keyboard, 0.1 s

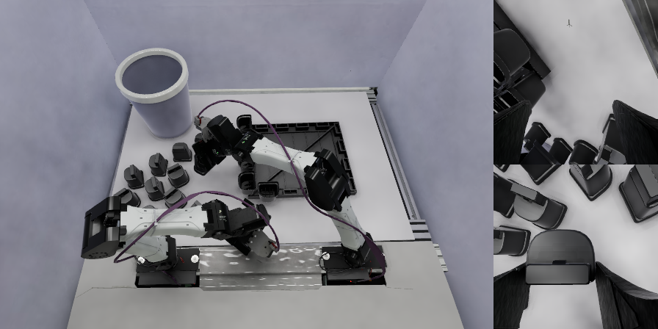R -153 828 491, -72 63 30, 55 25 79, 64. L -10 854 275, 36 89 26, -53 43 -73, 86. Camera 960, 0 87 49, 100 1 0

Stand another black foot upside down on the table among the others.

R> a1 f19 i1 l1 x41
